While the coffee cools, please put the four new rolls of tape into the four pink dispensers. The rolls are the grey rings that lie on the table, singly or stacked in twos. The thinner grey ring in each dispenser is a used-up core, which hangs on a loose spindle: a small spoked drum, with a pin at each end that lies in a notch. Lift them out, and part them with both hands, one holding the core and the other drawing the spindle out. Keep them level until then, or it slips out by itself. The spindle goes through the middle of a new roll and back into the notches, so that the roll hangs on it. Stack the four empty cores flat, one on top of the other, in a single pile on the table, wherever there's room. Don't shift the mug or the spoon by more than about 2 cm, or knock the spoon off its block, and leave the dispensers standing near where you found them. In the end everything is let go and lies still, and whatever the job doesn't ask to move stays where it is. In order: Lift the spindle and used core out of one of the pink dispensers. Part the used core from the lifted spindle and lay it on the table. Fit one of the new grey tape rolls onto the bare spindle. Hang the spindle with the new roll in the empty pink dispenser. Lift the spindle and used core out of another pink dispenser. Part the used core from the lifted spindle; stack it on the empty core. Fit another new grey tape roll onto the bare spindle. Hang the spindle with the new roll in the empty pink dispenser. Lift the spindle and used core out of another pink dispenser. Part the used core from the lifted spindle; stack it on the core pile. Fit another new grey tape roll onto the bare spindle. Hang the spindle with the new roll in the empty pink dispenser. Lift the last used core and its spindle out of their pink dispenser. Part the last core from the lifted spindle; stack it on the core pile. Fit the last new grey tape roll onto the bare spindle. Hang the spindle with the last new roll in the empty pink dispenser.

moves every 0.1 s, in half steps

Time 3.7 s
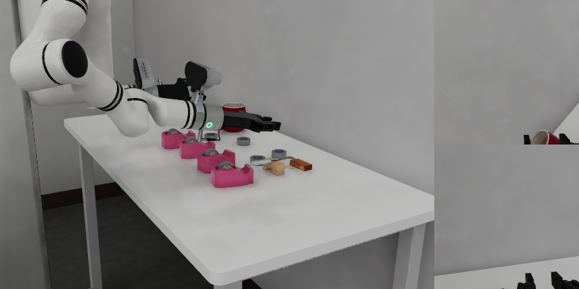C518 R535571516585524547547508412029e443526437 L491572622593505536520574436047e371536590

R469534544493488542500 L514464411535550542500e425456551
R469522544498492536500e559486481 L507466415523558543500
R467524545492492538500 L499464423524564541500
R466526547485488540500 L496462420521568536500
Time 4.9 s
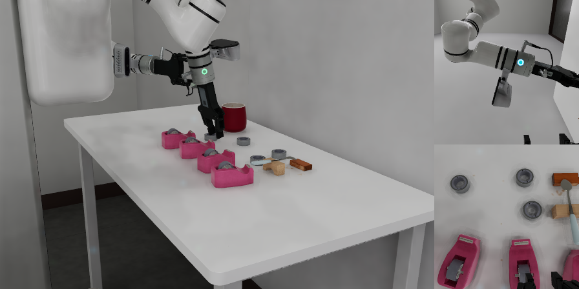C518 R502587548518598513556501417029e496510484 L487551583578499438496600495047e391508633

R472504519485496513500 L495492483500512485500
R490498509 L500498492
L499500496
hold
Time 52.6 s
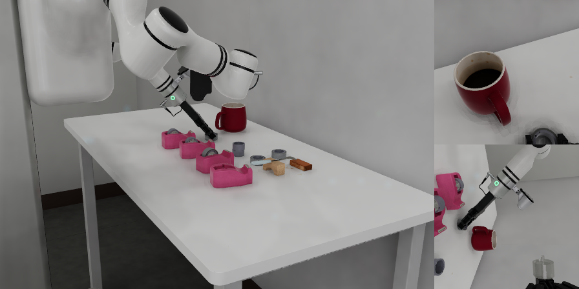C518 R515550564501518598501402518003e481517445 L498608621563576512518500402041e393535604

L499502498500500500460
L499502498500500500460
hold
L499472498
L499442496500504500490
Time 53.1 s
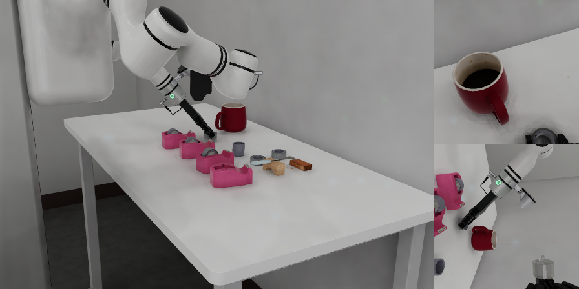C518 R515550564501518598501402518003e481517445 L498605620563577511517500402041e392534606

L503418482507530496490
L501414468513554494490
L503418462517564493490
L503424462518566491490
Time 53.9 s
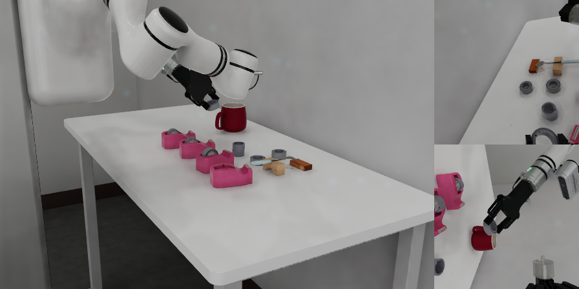C518 R515550564501518598501402518003e481517445 L499576597573563474442536427041e387513630

L500458427527542457490
L494466429525536457490
L497470438520530461490e515466523
L501474454515524466490
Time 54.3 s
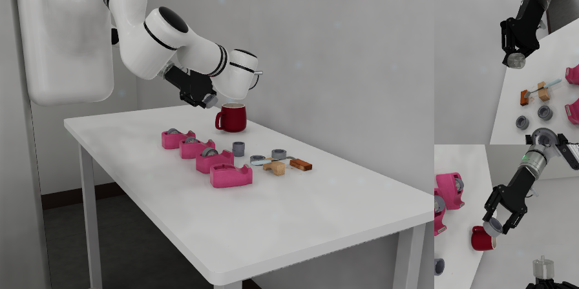C518 R515550564501518598501402518003e481517445 L498571582580546463441563449041e386509632

L504462451526530455490
L501460437529534448490
L496456430526534445490e541506497
L499448432524536441490e546514493
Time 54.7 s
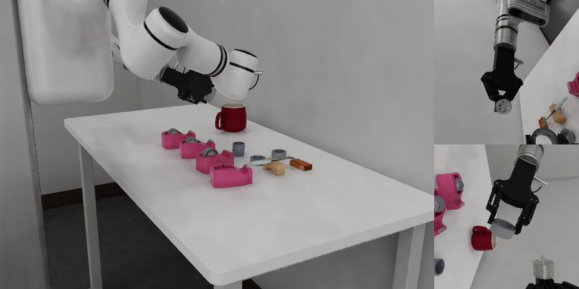C518 R515550564501518598501402518003e481517445 L497563570583524450461589478041e393509633

L500438444520532438490
L496436449519530436490
L514454461513522452490
L537466470509516466490
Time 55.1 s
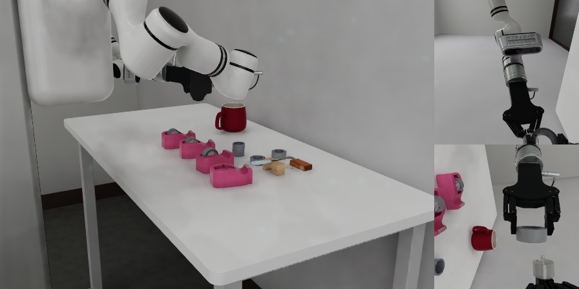C518 R515550564501518598501402518003e481517445 L499553562578500437495600494041e401514629

L529482483503508482490
L509490489500504494490
L500498494
hold
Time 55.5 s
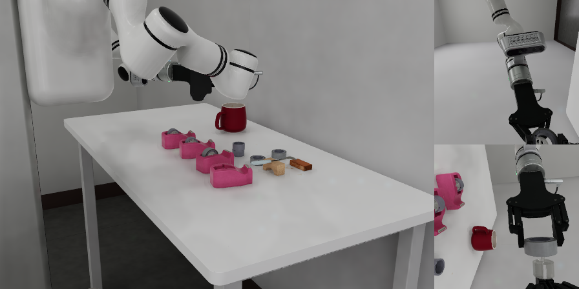C518 R515550564501518598501402518003e481517445 L502551561576497435500600495041e405515627

hold
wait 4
R494502502
R488504501
R486506502
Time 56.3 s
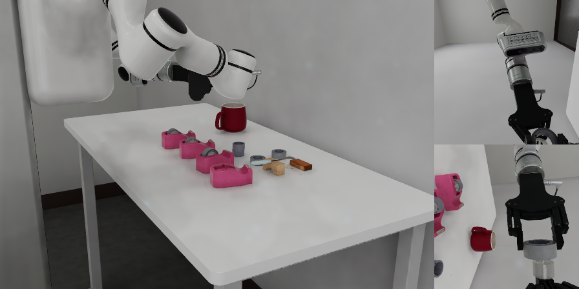C518 R514550564501517599500401517003e480517445 L502551560576497435500600495041e405515627

R487506500
R485504500
R487504500
R487504498
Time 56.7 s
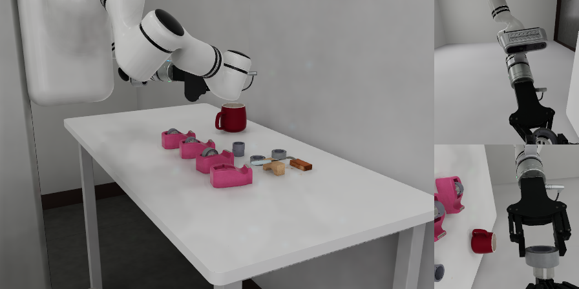C518 R512550565502517598501402517003e479518444 L501551560576497435500600495041e405515627

R483502499
R481502499
R477502500
R500500500500500500498
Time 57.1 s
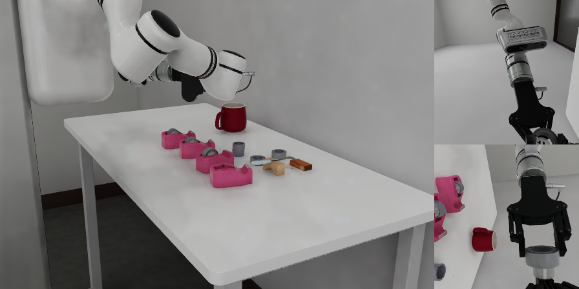C518 R512551564504518598501402518003e478518443 L501551560576497435500600495041e405515627

R500500500
hold
R496500501
R496500501
R499502498
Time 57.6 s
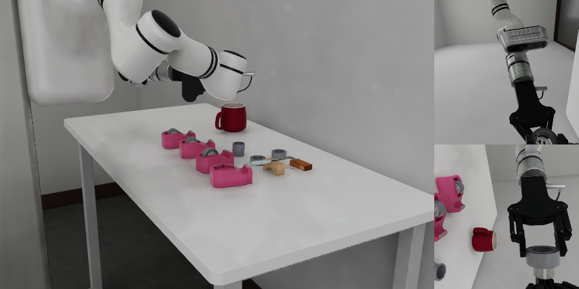C518 R512551564503518598501402518003e478518443 L501551560576497435500600495041e405515627

R503502495
R497502497
R494500500
R492500500
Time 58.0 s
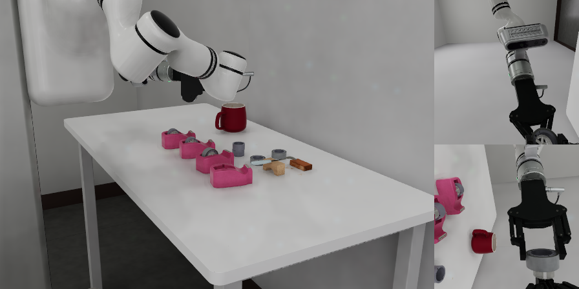C518 R511550564503517598501401517003e477518443 L502551560576497435500600495041e405515627

R491504498
R489504497
R489504497
R489504499
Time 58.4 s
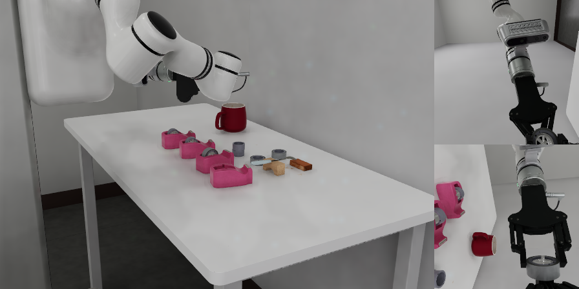C518 R508551564503517598501401517003e476518442 L501551560576497435500600495041e405515627

R489504499
R491504498
R498504499
R498504499
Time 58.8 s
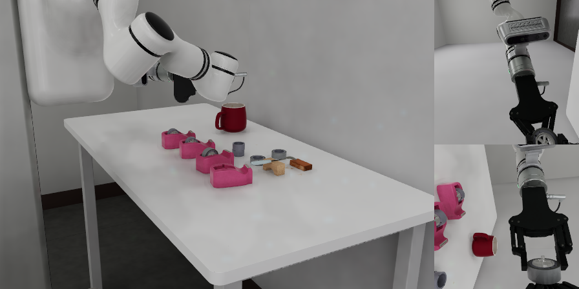C518 R507551564503517598501402517003e475519441 L501551560576497435500600495041e405515627

R498502499
R498502499
R498502499
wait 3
R498502501500500500515
R498500501500500500515
R497494470500500500511
R497490438
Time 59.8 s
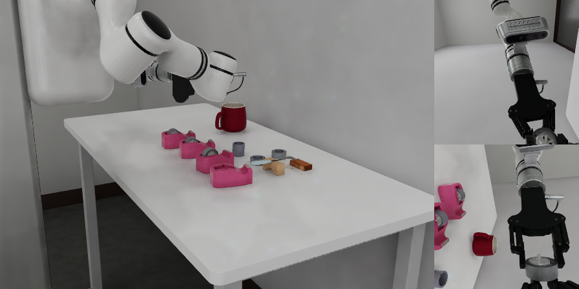C518 R507550560503517598501402517016e474518439 L501551560575497434500600495041e405515627

R493494448499506540500 L501498504
R493494475503514580500
R491494492503518597517
R499498496502520606517
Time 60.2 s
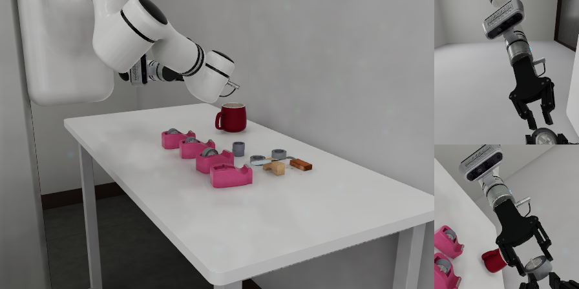C518 R503550555502518598559420513027e474512434 L502551560576496435500600495041e405515627

R498496501502518608510
R498498501502520608500e512486499
R499498502501518598500e508492500
R497500503502516585500
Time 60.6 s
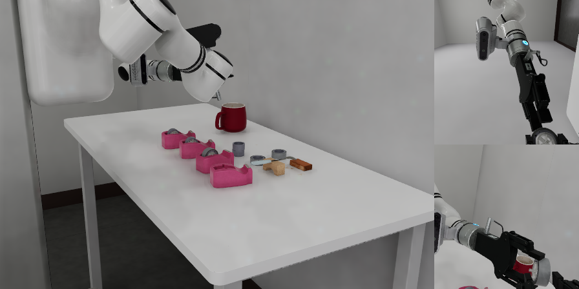C518 R501550555501517598599485502032e477509434 L501551560576496435500600495041e405515627

R504502520500510550500
R508504535501504516500
R508500527
R506502513
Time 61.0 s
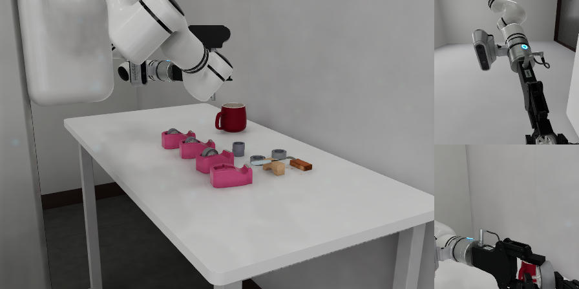C518 R501550559500517599600500500032e480510436 L501551560576496435500600495041e405515627

R507502504500502500468
R507500502500502500468
R504498501500500500481
R503498503500500500483 L503498503
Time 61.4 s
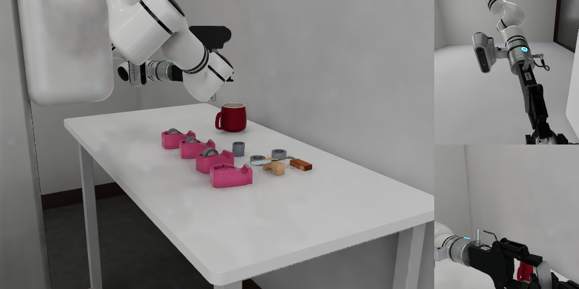C518 R502551560501517598600500499018e480510436 L501551560575497434500600495041e405515627

R503498503500500500483 L503500503
R502498501500500500483
hold
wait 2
L502500499500500500514
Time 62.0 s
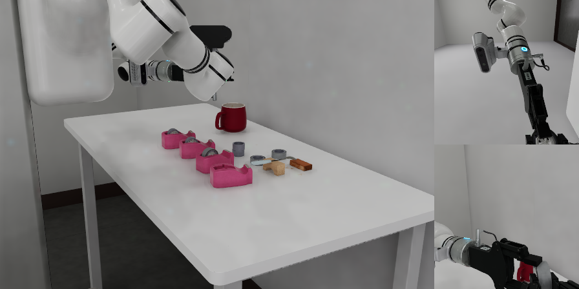C518 R502550560501517598600500499018e480510436 L501551560576497435500600495042e404515627

L502500499500500500513
R501506475497504503490 L479504521506498498510
R504514451492508507490 L455508538512498497500
R517546445477526521490 L464526548540488493500
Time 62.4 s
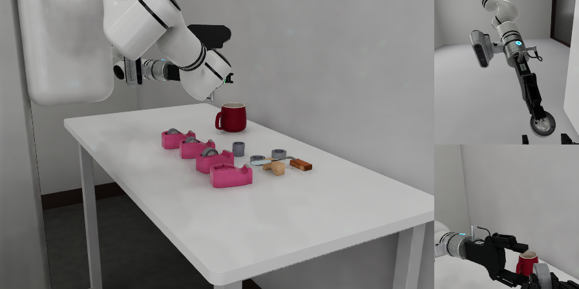C518 R503552554505522597600505494018e479507433 L497552565578500437503600504052e400513629

R524574453464540533490 L483540542565482487500
R522582460458544535490 L495544535569478488476
R523578464458546535490 L499546532571478488476
R519570463458546533490 L497544524571482492485
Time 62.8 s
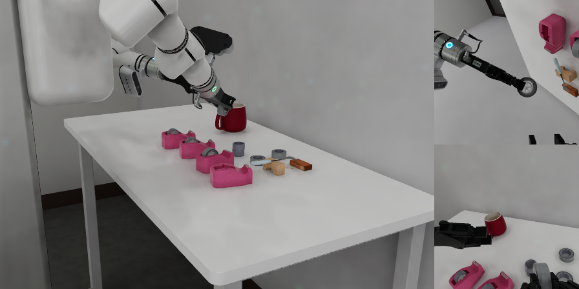C518 R507569546525553581588524458018e480503432 L498560573587520455510582556030e385514629

R514560463458544533490 L497542520570486496500
R509548460455542532490e578476567 L496536516571496507500
R503540460455542532490e586474588 L496530514571502515500
R502528458454540528490 L498520513571510523500
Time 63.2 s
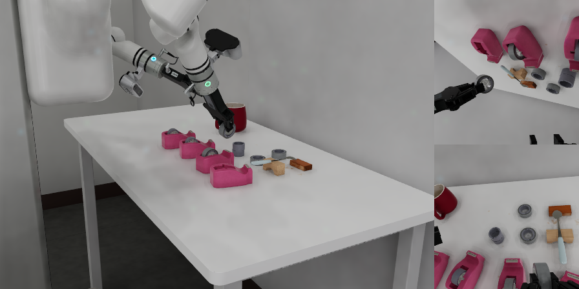C518 R509579537530582550561523425018e493499445 L497568578585545474506542591029e380520623

R497522455454542528490 L496516509568514532500
R494520458456540527490 L499502511566524535500
R494524456456540527490 L498496509563530536500
R495540468464532521490 L493496512561540532500
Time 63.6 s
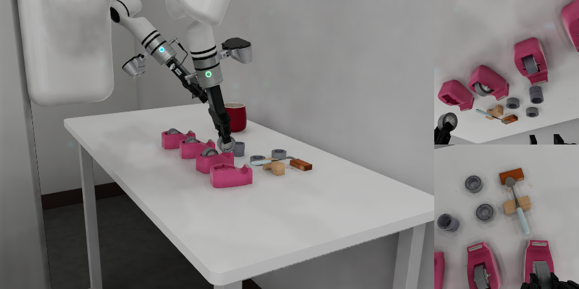C518 R509585527521597513533506406018e503496465 L495571580566574488517500598029e404511629

R496554480477520515490 L491494513558548529500
R495536489488510510490 L487496520551556525500
R497510497 L485496521544562523500
L480496525533564520500
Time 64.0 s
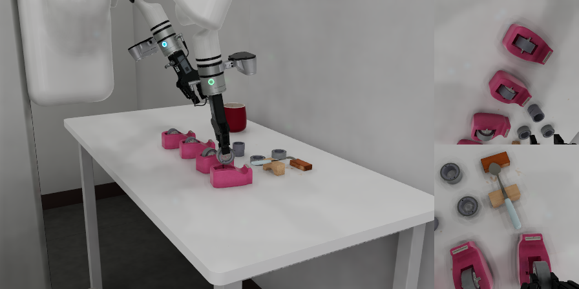C518 R508590526516599504526500403018e503498471 L490572583546588492560475576029e422491632

L477494521525568516500
L474498524521568515500
L474500524520568513500
L474504524520568511500
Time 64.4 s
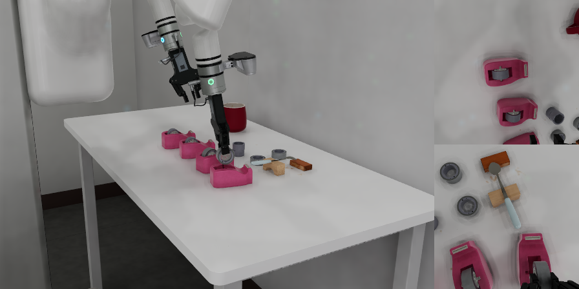C518 R508590526516599504526500403018e503498471 L484572587530594487592474528029e423479633

L471510523522570510500
L470514525523568508500
L470518525523570506500
L468524526524570503500
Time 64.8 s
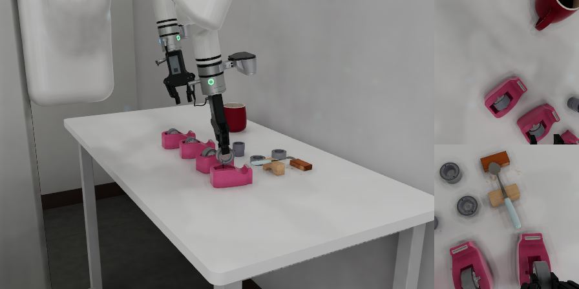C518 R508590525516599504526500403018e503498471 L478576592519598490594479473029e425476632

L470526525525570501500
L467530524525572501500
L469532523525574499500
L471532521525570499500
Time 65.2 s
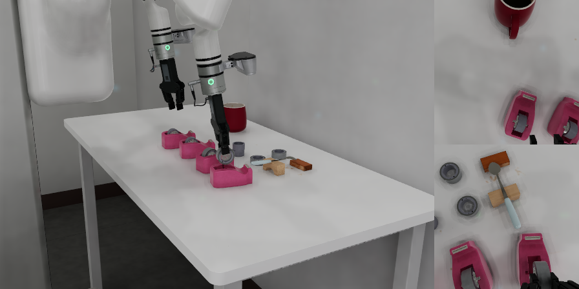C518 R508590525516599504526500403018e503498471 L471582598516599500566489426029e426476631

L473530520523566502500
L479522514517550501500
L488514508513534500500
L492508502506518500500
